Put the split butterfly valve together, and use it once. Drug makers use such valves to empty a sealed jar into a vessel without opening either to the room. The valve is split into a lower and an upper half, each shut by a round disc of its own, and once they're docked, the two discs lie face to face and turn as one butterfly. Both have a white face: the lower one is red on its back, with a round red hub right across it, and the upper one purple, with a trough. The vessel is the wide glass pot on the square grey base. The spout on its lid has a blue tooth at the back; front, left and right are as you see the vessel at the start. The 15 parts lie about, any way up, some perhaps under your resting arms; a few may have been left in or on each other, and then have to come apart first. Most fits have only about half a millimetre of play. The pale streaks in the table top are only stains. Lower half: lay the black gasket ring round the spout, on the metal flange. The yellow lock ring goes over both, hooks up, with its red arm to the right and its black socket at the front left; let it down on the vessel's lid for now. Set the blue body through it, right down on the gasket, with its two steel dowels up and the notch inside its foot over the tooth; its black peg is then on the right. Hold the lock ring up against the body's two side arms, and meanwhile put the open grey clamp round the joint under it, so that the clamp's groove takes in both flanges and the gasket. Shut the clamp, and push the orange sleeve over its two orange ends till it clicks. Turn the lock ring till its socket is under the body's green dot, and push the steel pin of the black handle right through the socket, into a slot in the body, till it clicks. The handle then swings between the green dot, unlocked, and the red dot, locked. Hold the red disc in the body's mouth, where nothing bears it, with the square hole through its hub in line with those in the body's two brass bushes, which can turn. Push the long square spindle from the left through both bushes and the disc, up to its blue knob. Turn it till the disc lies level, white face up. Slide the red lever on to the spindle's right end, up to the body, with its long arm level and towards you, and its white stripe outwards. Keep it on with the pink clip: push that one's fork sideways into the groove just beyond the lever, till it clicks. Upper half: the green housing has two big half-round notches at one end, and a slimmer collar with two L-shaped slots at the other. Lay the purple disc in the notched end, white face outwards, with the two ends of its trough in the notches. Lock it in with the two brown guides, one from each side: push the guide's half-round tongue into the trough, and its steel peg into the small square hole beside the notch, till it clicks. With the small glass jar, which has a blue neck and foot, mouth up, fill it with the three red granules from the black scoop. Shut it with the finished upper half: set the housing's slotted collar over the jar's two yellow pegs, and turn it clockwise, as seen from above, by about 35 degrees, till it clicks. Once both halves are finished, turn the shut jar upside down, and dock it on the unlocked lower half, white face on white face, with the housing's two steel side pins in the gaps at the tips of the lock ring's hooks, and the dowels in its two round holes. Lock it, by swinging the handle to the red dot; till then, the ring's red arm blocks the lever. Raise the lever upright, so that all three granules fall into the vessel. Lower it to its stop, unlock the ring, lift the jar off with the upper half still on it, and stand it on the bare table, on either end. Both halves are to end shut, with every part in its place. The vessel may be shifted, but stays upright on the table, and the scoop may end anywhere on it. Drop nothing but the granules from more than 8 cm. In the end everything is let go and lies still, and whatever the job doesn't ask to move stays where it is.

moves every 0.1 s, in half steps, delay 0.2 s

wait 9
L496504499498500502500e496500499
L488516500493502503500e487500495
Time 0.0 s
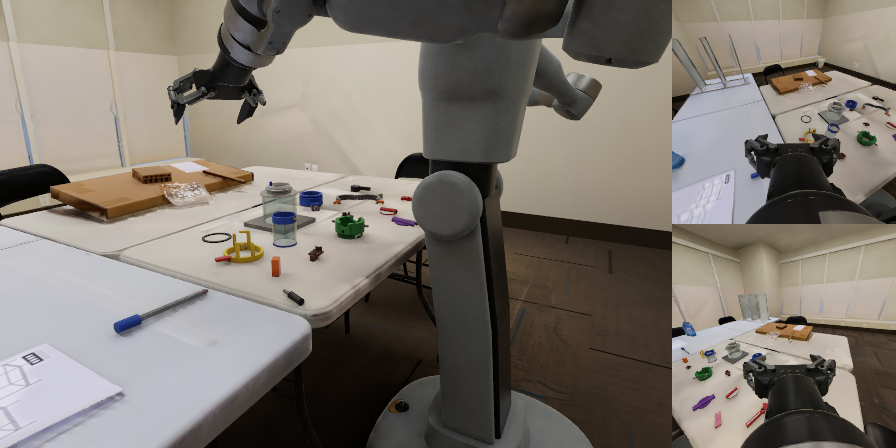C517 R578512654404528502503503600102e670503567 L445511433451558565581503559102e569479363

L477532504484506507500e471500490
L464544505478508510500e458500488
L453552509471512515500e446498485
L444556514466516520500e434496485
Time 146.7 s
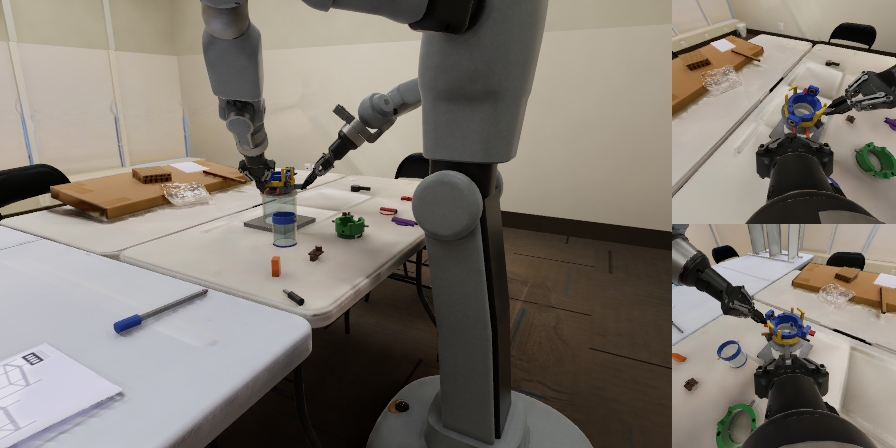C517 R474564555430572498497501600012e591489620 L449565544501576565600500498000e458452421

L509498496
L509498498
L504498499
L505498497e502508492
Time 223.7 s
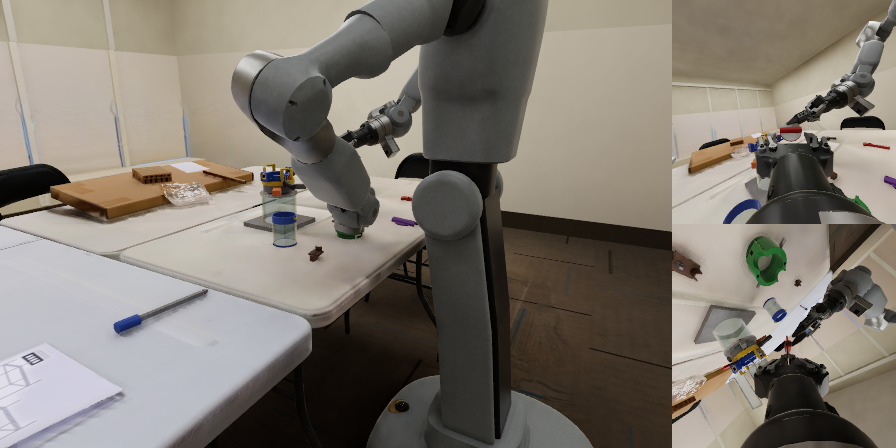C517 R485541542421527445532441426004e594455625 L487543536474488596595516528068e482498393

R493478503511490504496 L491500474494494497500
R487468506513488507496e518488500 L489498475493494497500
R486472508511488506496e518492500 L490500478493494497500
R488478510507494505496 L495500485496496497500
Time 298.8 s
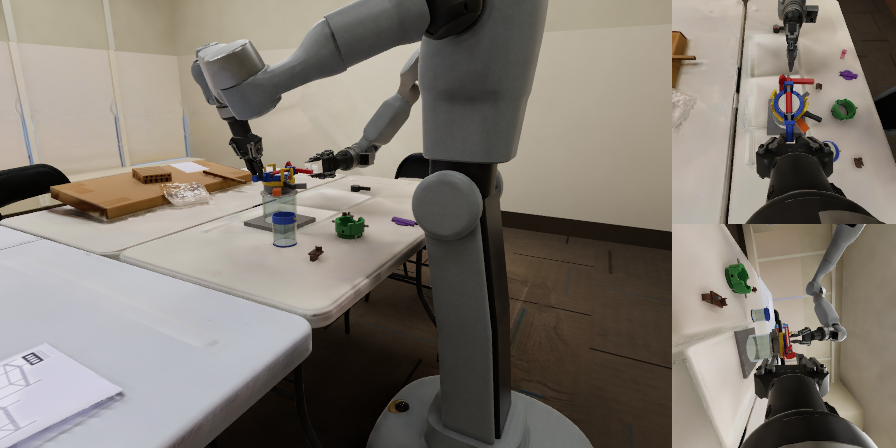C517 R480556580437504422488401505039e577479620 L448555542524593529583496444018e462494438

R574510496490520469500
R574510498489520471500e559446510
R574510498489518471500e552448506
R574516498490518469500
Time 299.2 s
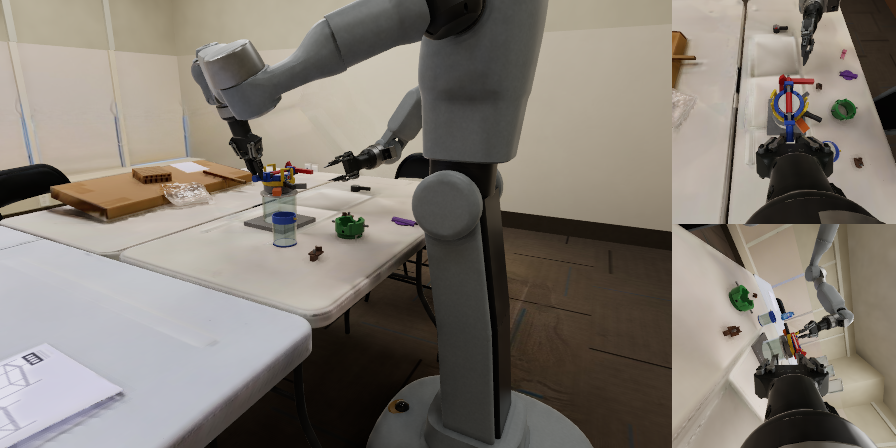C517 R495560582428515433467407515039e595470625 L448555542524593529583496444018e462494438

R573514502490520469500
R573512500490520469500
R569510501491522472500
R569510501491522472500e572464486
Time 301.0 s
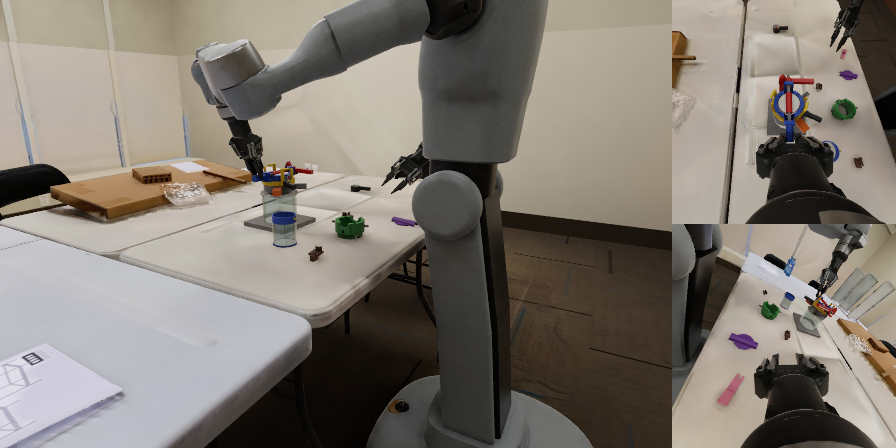C517 R541572585428556458431454556039e621443621 L448555542524593529583496444018e462494438

R493526462497502495500e551546492
R492528458495504493500e566556484
R497528463496506489500e580562475
R501524476496510487500e591562463
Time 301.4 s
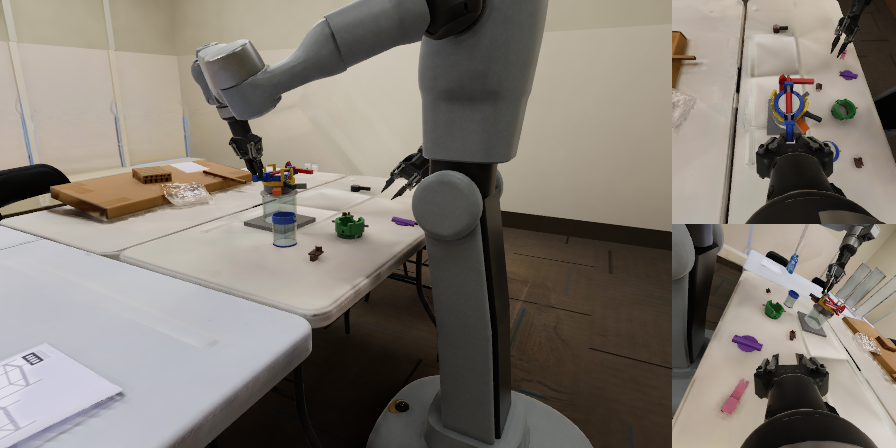C517 R541577579431559458429458557039e628450619 L448555542524593529583496444018e462494438

R510520490497514485500e597558450
R527516507496518479500e602550436
R550512524497522473500e607540423
R557502533497524475500e600532414
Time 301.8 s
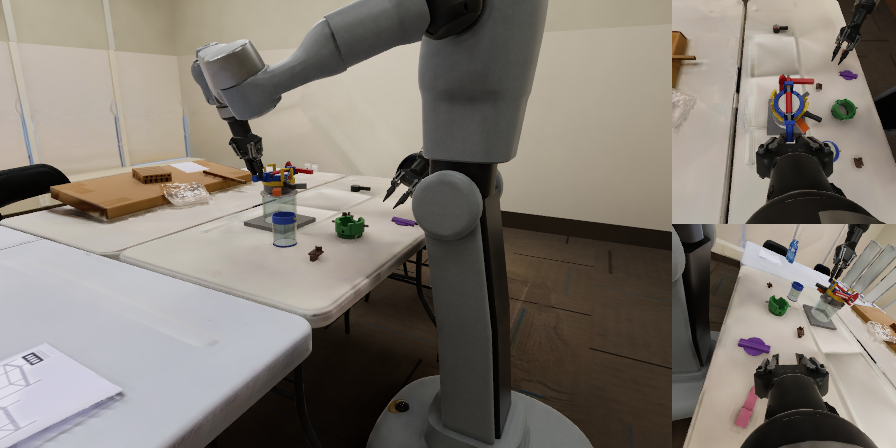C517 R543583575436566461429468562039e646461611 L448555542524593529583496444018e462494438

R575496541495524473500e589518411
R592492542496526471500e581506408
R594484541496526471500e568496411
R594478531495524473500e557490419
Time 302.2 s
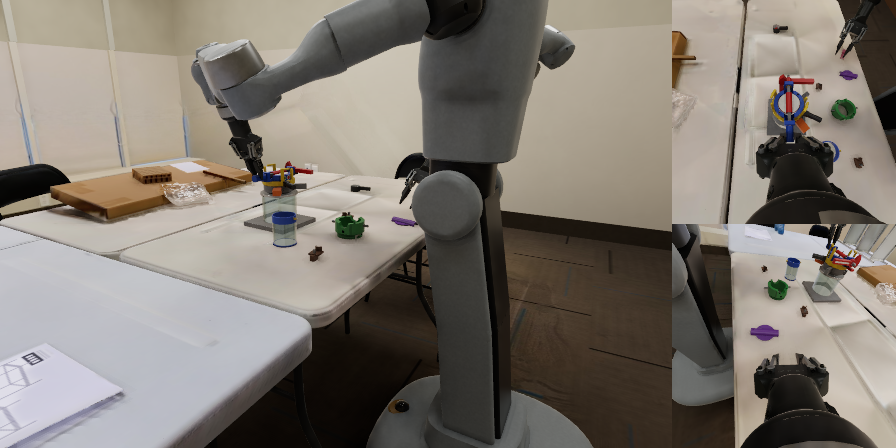C517 R558584582446578468434485574039e665467595 L448555542524593529583496444018e462494438

R581478526496520479500e542488431
R564482515495514485500e530488449
R539488510498508491500e516492469
R515494505e507496487
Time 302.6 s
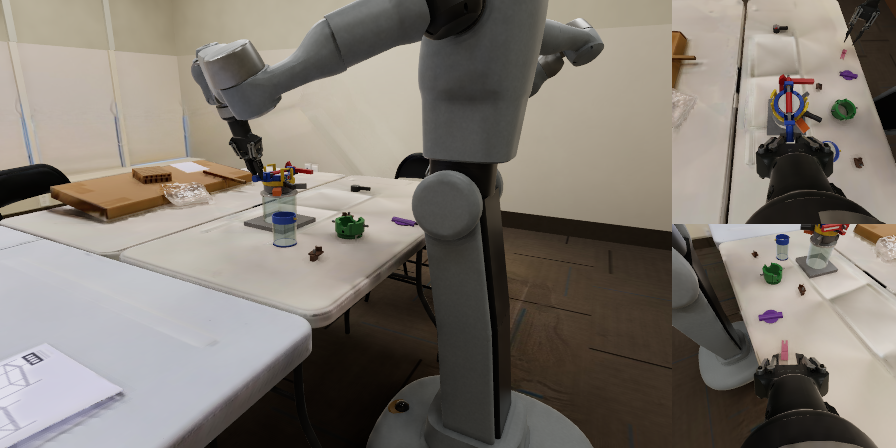C517 R575580587457586472444499583039e675465580 L448555542524593529583496444018e462494438

R504498501
hold
hold
hold
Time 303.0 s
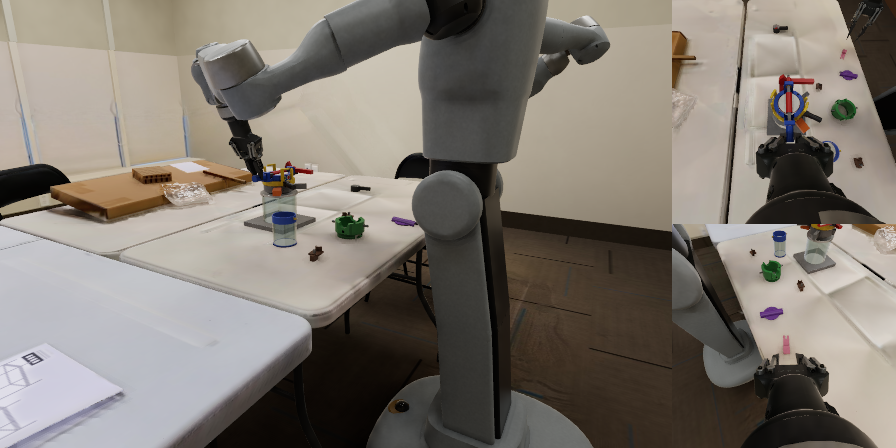C517 R578579588458587473446500584039e677465577 L448555542524593529583496444018e462494438

R495518495
R489534492500502498500
R487536491
R493522497
R492516498
R490516498
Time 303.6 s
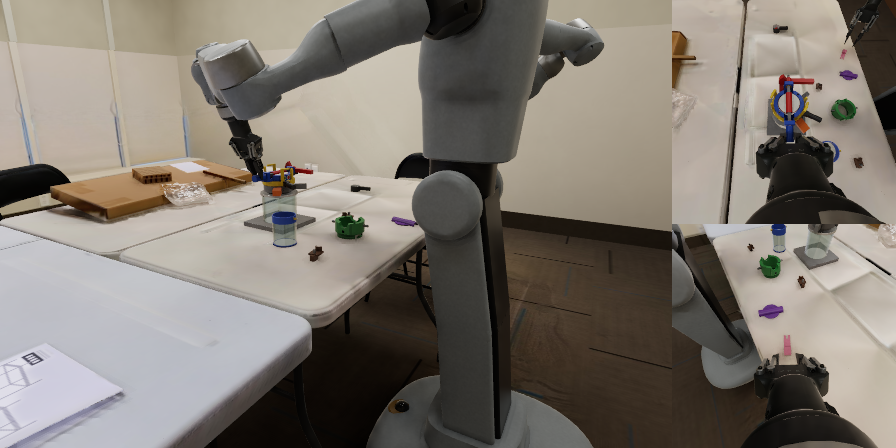C517 R577585586459587473447501585039e675465581 L448555542524593529583496444018e462494438

R491516496
R492516498
R494512501
R496510499
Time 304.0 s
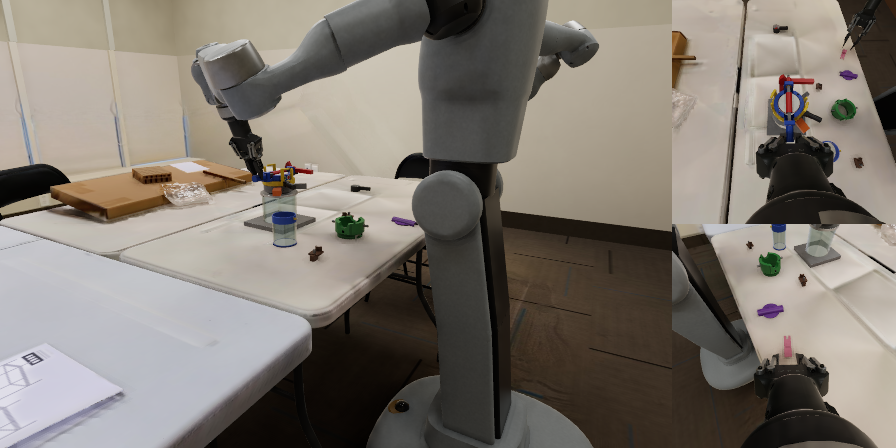C517 R575588585459587473447501585039e673466584 L448555542524593529583496444018e462494438

R494512499
R494512499
R496506501500500500461
R498502502500500500461
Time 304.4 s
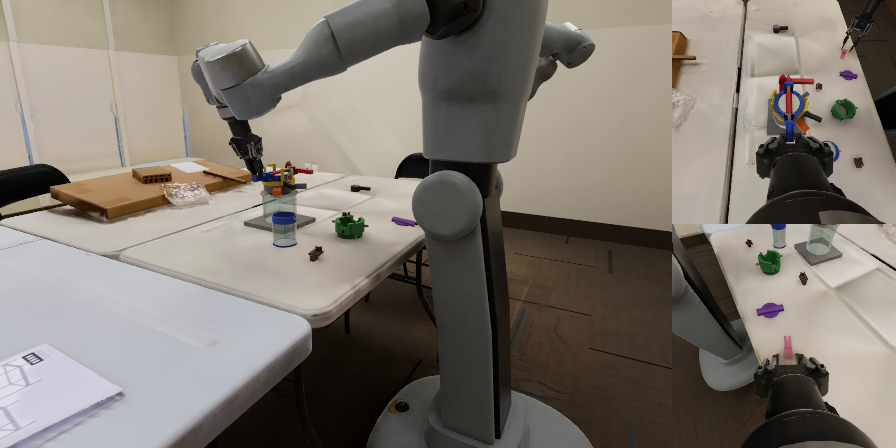C517 R574590585459587473447501585039e672467586 L448555542524593529583496444018e462494438

R499502504500500500473
R499502504500500500482
R499502504500500500482
R500502502500500500482
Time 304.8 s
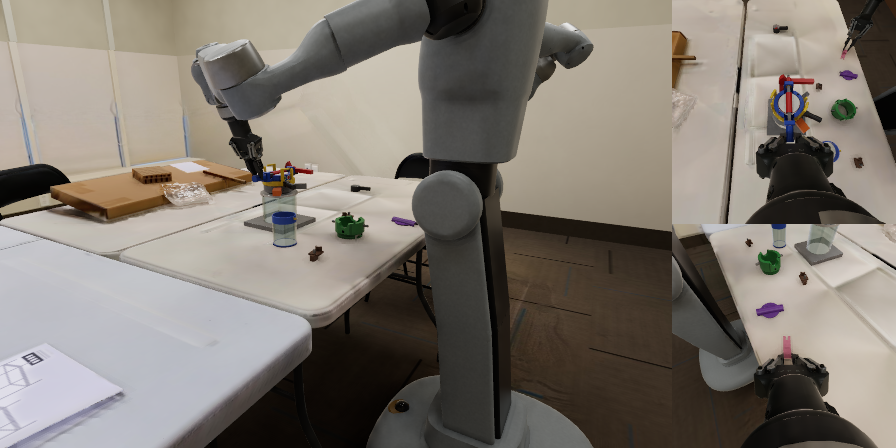C517 R574590585459587473447501585018e672467586 L448555542524593529583496444018e462494438

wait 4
R502470502
R500438502
R482434500505490505490
R470446498508478510490
R462462495510470512490
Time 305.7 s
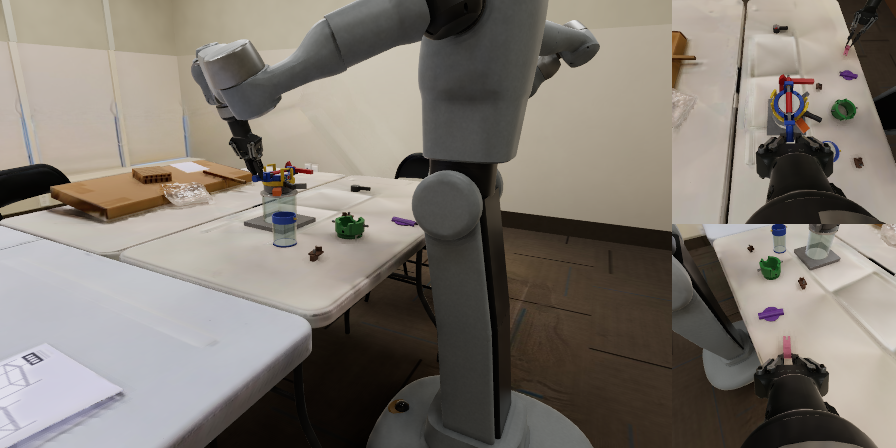C517 R574583585459587473446501584018e674466583 L448555542524593529583496444018e462494438

R458474496511466514490
R456480494509466516490
R456480495509466516490
R458482498511466514490
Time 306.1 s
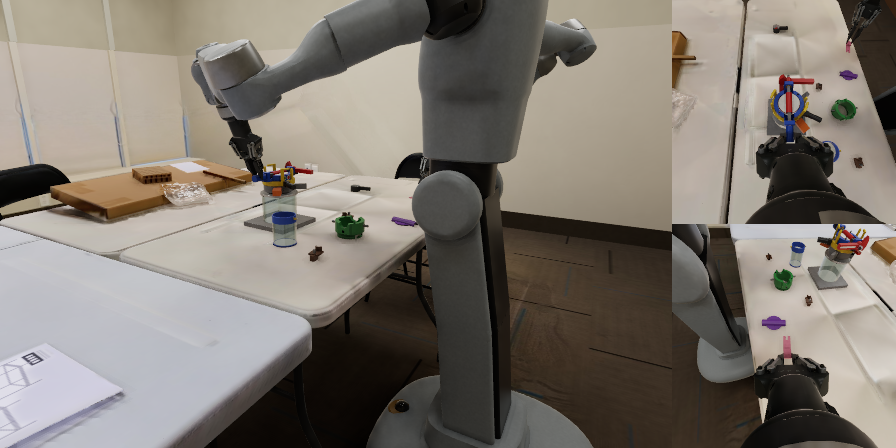C517 R567576584458585470430490570018e672465586 L448555542524593529583496444018e462494438

R456482497513466515490
R454480497513466517490
R454480497511466516490
R454480497511466516490
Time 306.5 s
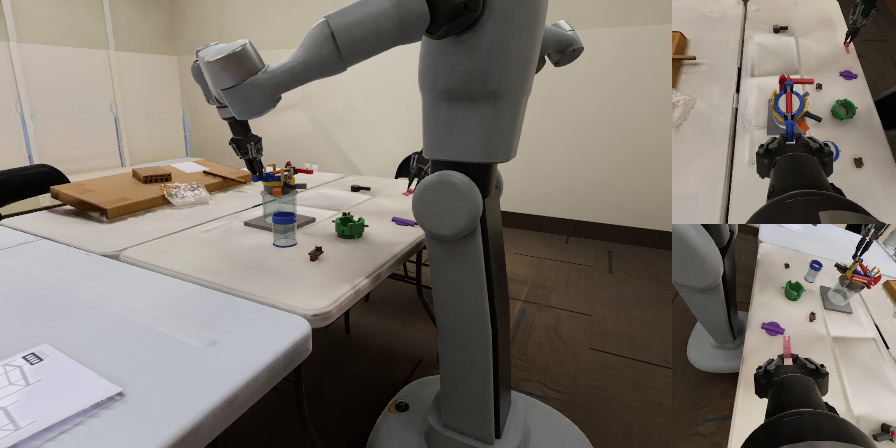C517 R559573583457583466416477549018e667465593 L448555542524593529583496444018e462494438

R453480499513466519490
R456480497513466519490
R456482497511468518490
R456482497511468518490
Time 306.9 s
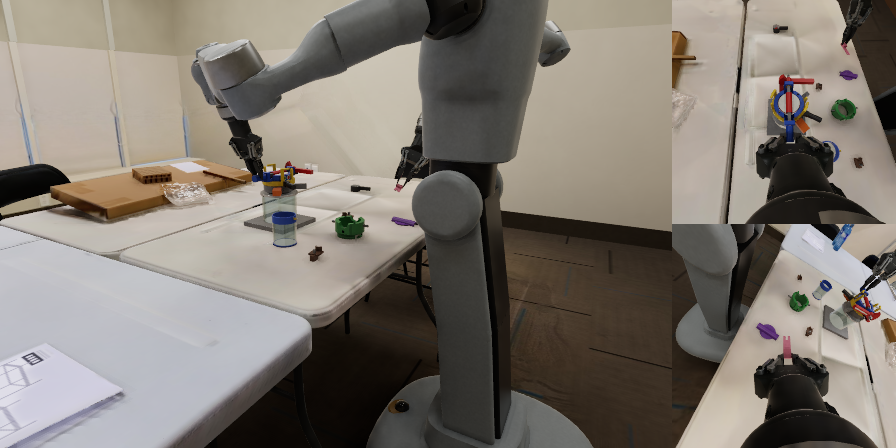C517 R550569582455581462411463525018e661465600 L448555542524593529583496444018e462494438

R458482498513468519490
R456480495513468519490
R456480495511468518490
R456482495512468521490
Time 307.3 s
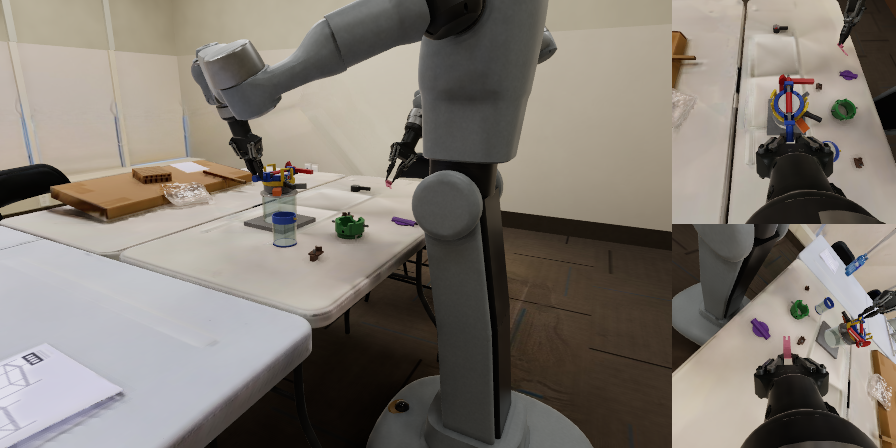C517 R542566581454578458414450500018e654463606 L448555542524593529583496444018e462494438

R458482498512470521490
R462482495511472518490
R466486497509476516490
R472488499508482514490
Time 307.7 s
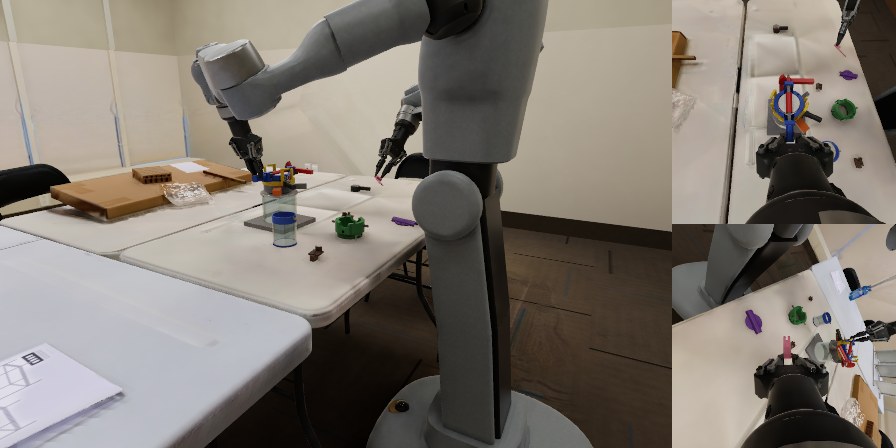C517 R533562581453575454424439477018e647461611 L448555542524593529583496444018e462494438

R484492501505490507490
R486492497503492505490
R484492499503490507490
R484492499504490509490
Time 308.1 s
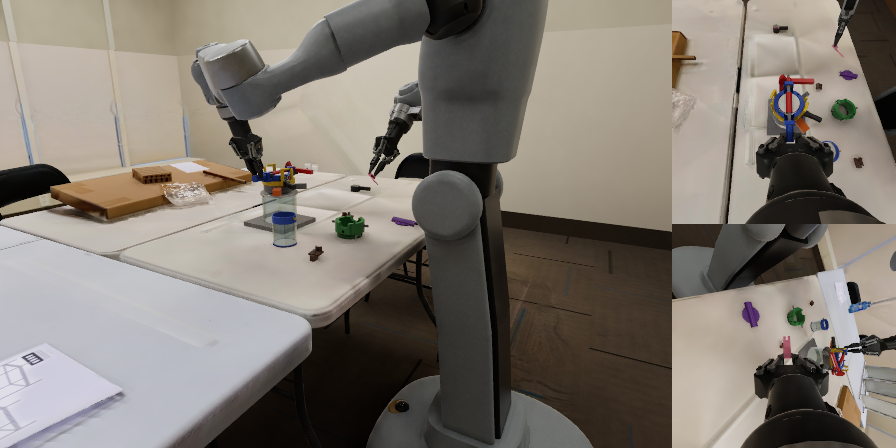C517 R529561580453574452432435466018e642460614 L448555542524593529583496444018e462494438

R485494501505490507490
R486492497503490507490
R484492499503490507490
R492496498501494504490
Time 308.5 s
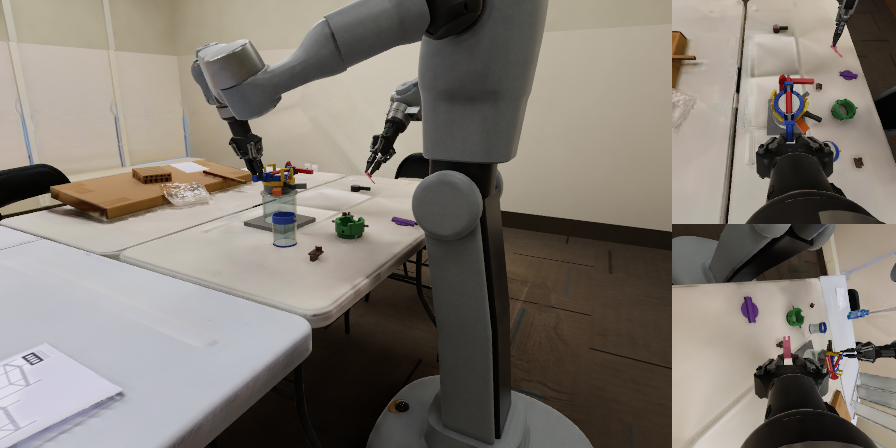C517 R526559580452573451439432459018e640460615 L448555542524593529583496444018e462494438

hold
hold
hold
hold
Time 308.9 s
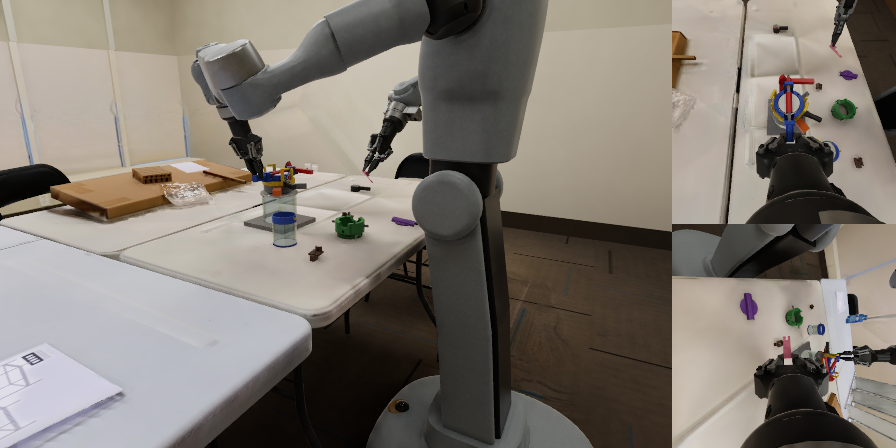C517 R524559580452572450442431456018e637459616 L448555542524593529583496444018e462494438

hold
R482492499506488509490
R464486495511476518490
R456480494512470523490
R458484496512470523490
R458484496512472523490
R458484496514474523490
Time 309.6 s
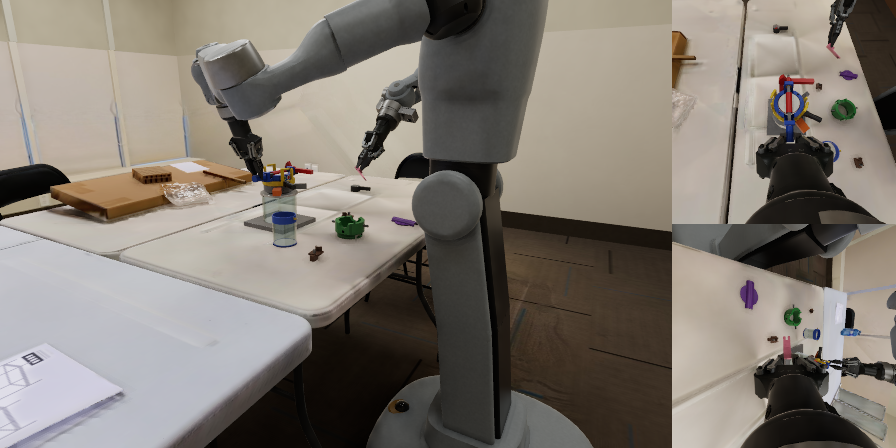C517 R517556579452569447460428443018e632458619 L448555542524593529583496444018e462494438

R456482495514474523490
R456482495512472523490e448476514
R456482497513472525490e446474514
R457484500515474525490
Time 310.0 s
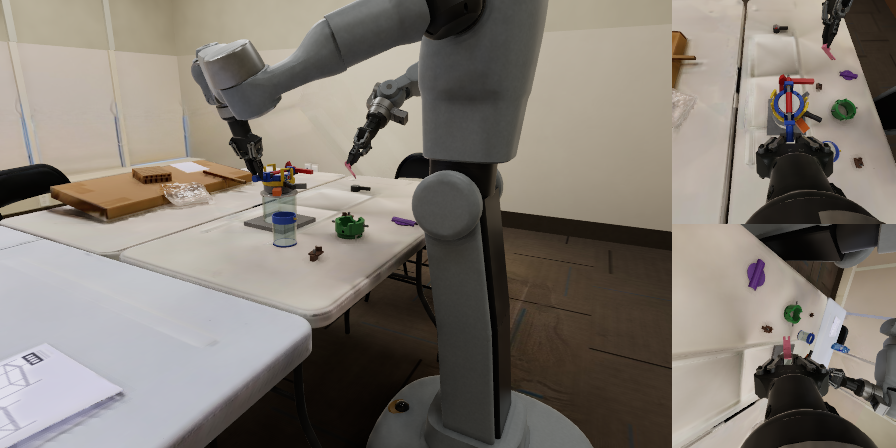C517 R509552578451566443486430430018e624456622 L448555542524593529583496444018e462494438

R456482497513474525490
R456482495511474525490
R456482497513476525490
R456484497513476525490
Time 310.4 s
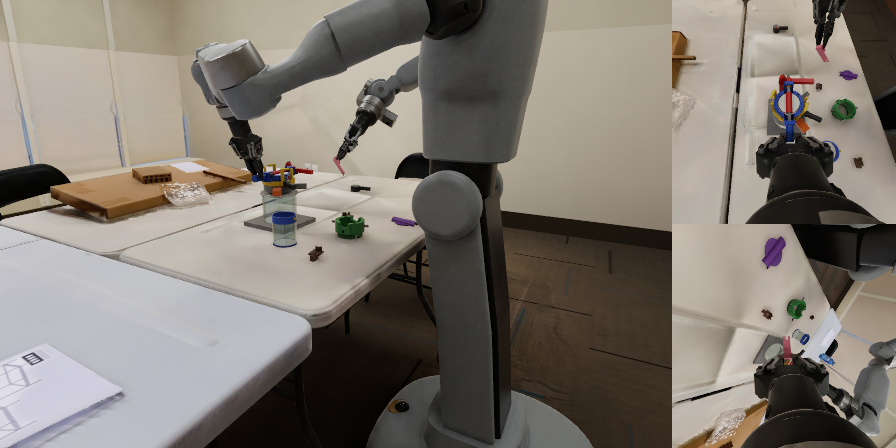C517 R500548577451563440513437424018e615453624 L448555542524593529583496444018e462494438

R456480495513474527490
R456482495513476527490
R456482495513476527490
R456482494513476527490
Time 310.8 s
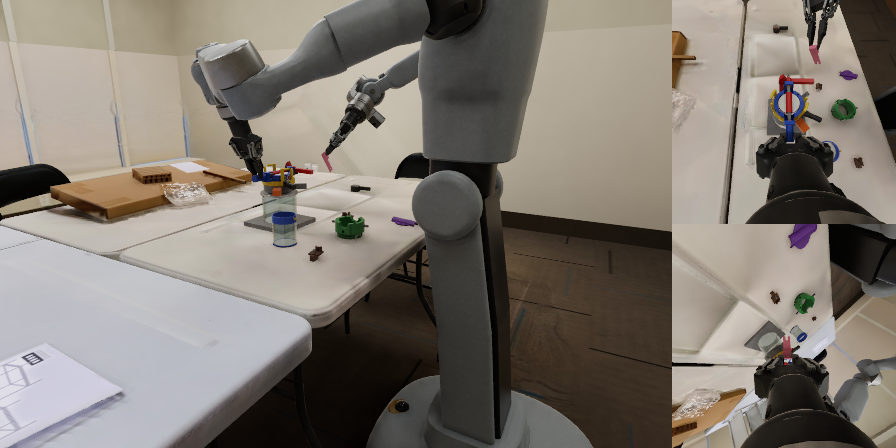C517 R491545576451560436539449423018e606452625 L448555542524593529583496444018e462494438

R454482495513476529490
R456484495513476529490
R456484497513478527490
R460484496511480525490
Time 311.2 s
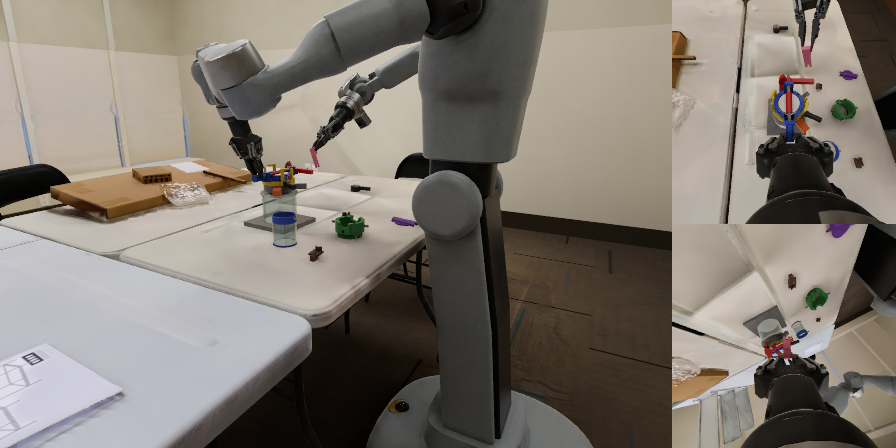C517 R482541575451555433561467428018e599452625 L448555542524593529583496444018e462494438

R474488497507488518490
R478492498506490513490
R478492498507488516490e474494497
R476490497507490516490
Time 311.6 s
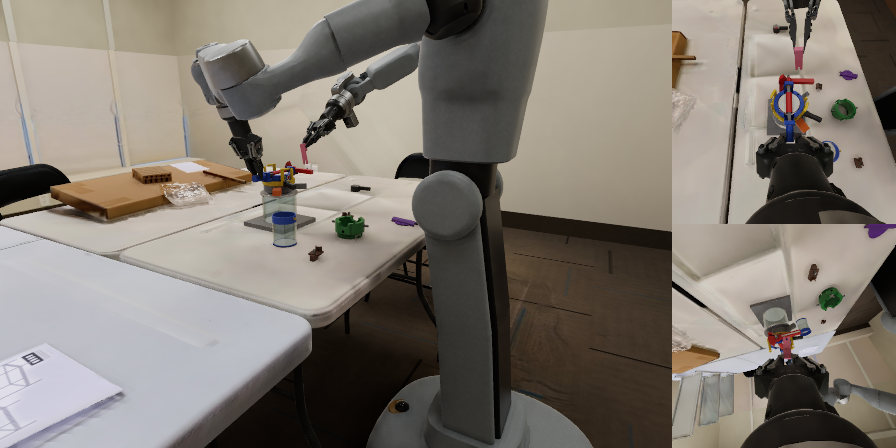C517 R475538574451553431573482434018e593452625 L448555542524593529583496444018e462494438

R484494499506492511490
R490496500503496507490
R490500498503496507490
R488506498503494507490
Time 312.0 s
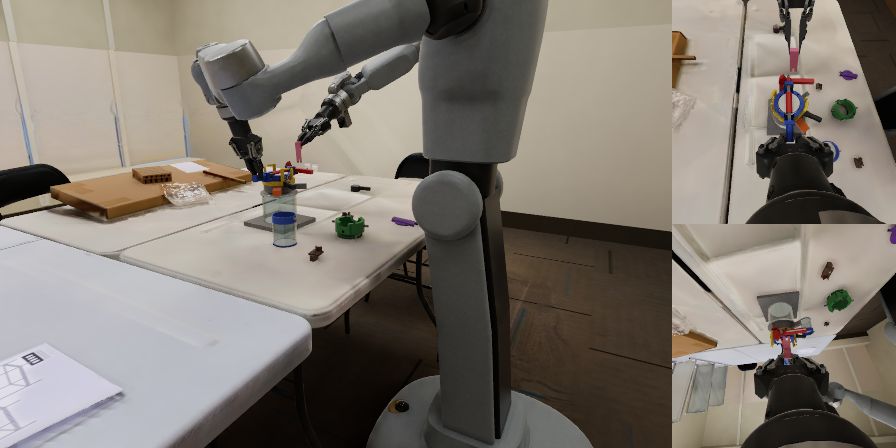C517 R472536574450551430579492439018e589452624 L448555542524593529583496444018e462494438

R484506497502492509490
R486506497504494509490
R494504499
hold
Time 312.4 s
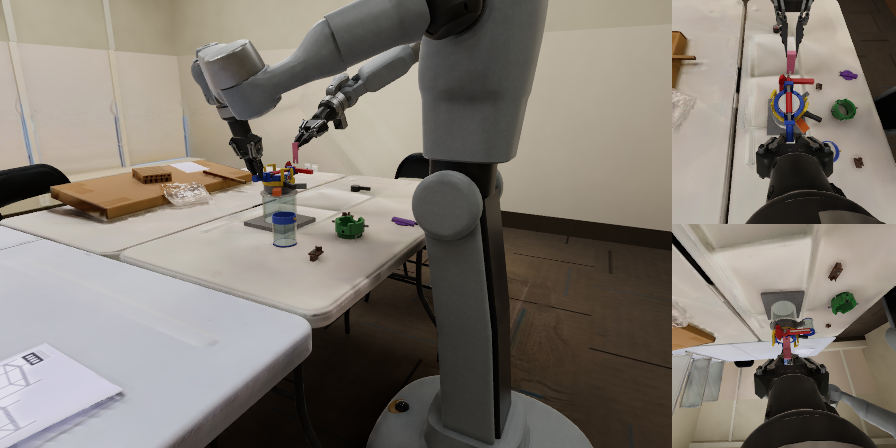C517 R469537574451550429581497442018e586453624 L448555542524593529583496444018e462494438

hold
hold
R498500498498498502490
hold
R500504500
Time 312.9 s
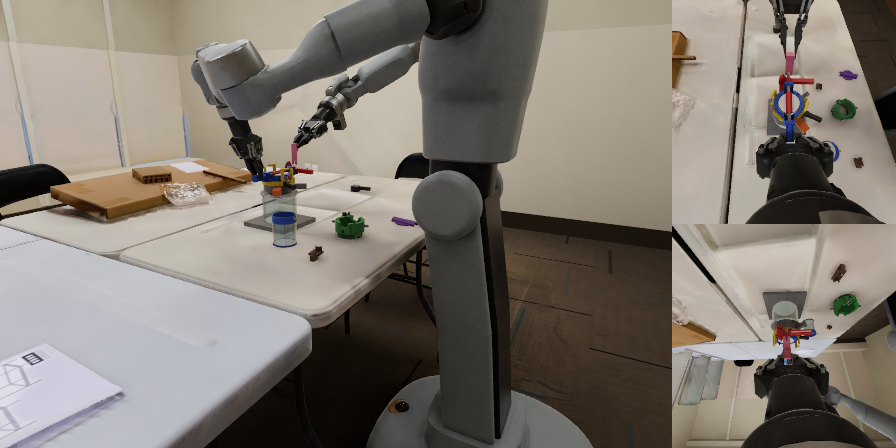C517 R469538574451550429582499443018e586453624 L448555542524593529583496444018e462494438

R498504500
R498506498
R498506500
R500506500
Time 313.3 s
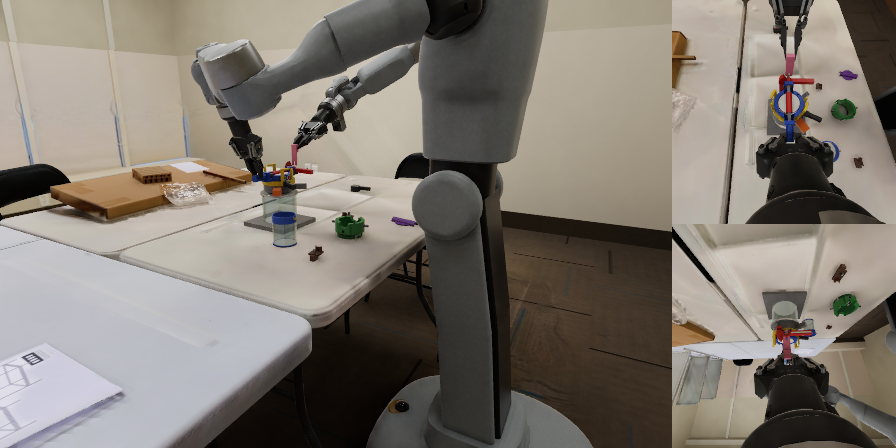C517 R469538573451549428582499443018e585454624 L448555542524593529583496444018e462494438

R500506500
R498506500
R498508500
R500508502
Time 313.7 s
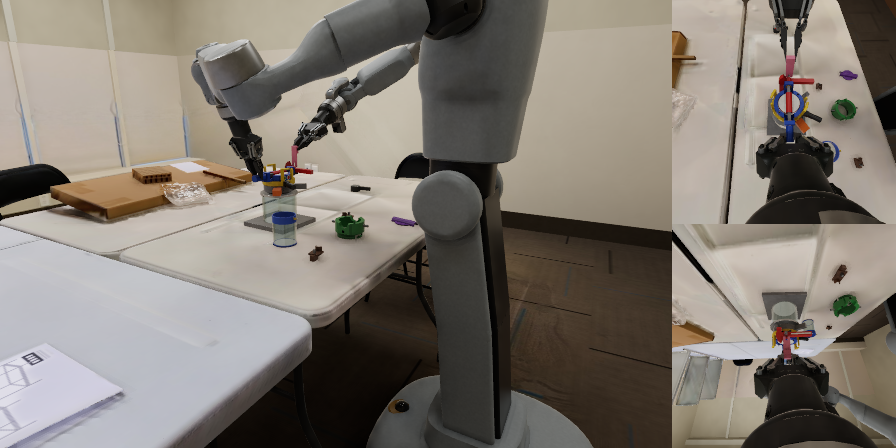C517 R469539573451549428582499443018e585454624 L448555542524593529583496444018e462494438

R500508502
R500508500
R500508500
R500512500
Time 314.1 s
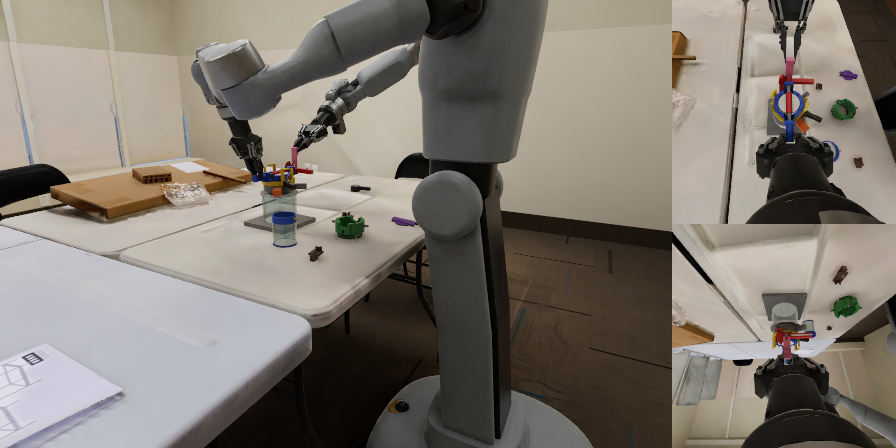C517 R469541573451549428582499443018e584455624 L448555542524593529583496444018e462494438

R502518500
R500500500
R500500500
hold
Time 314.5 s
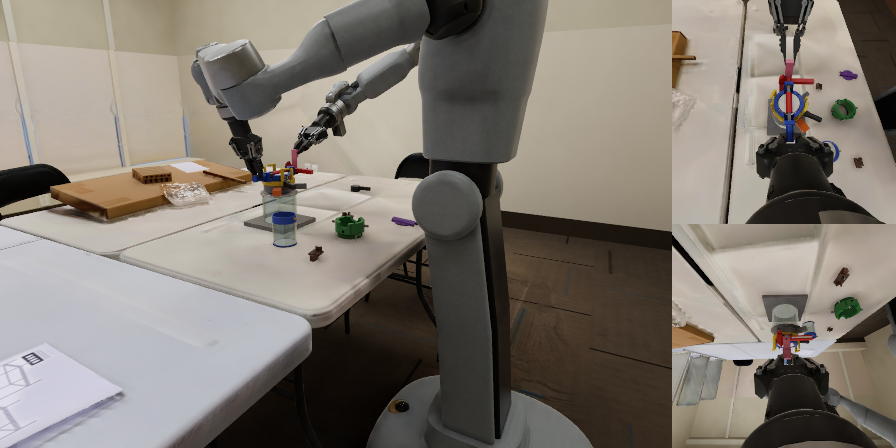C517 R469542574451549428582499443018e584456624 L448555542524593529583496444018e462494438

hold
hold
hold
hold
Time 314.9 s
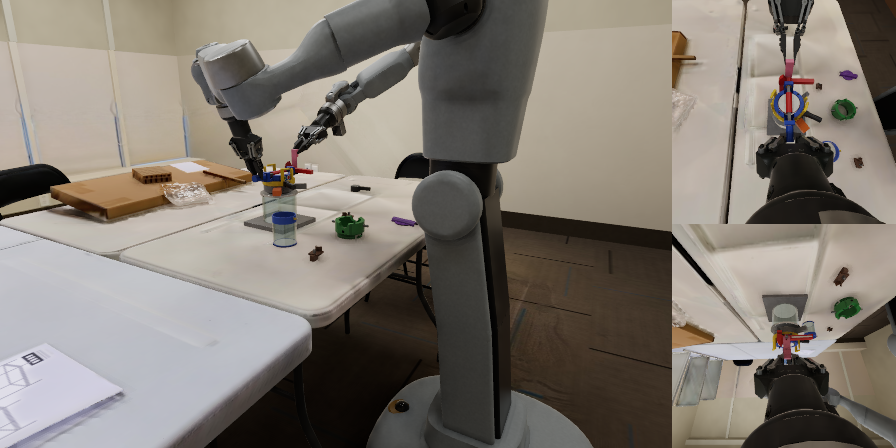C517 R469542574451549428582499443018e584455624 L448555542524593529583496444018e462494438

hold
hold
R500496500
R500494500
R502494500
R502494500500500502490
R500494500
R500496500
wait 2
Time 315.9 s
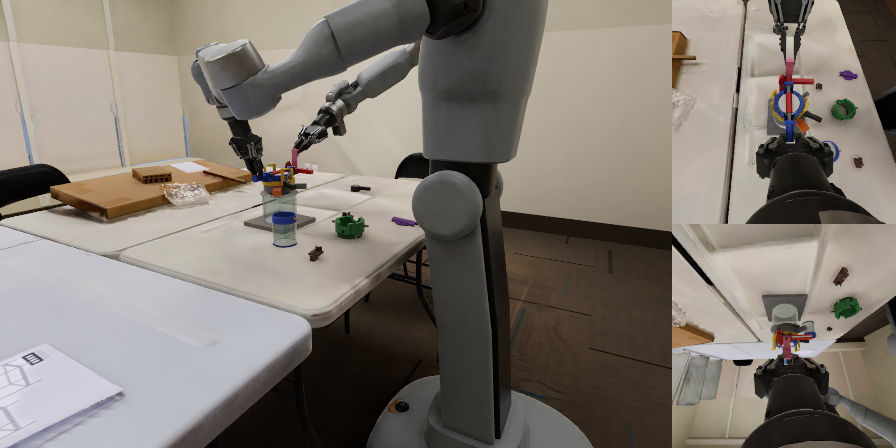C517 R469542574451549428582499443018e584455624 L448555542524593529583496444018e462494438

hold
R500500500
R500502500
R500506500
R500508500
R500510500
R500512500
R500512500
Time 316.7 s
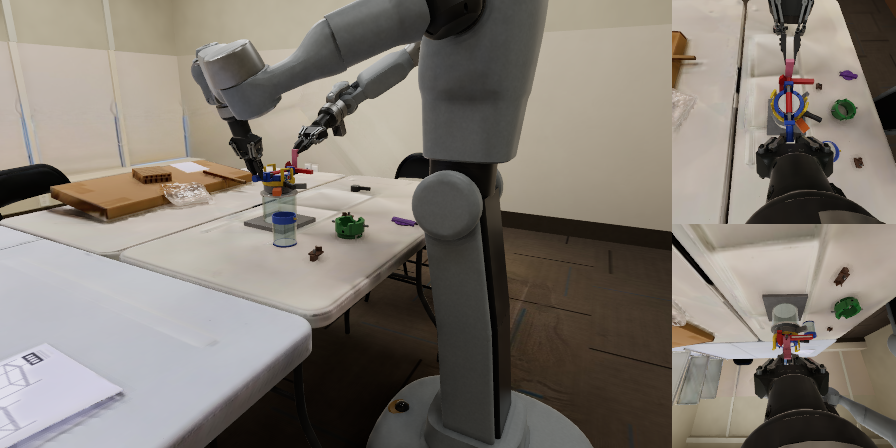C517 R469542574450548428582500443018e584456624 L448555542524593529583496444018e462494438

R500510500
R500508500
R500506500
R500504500
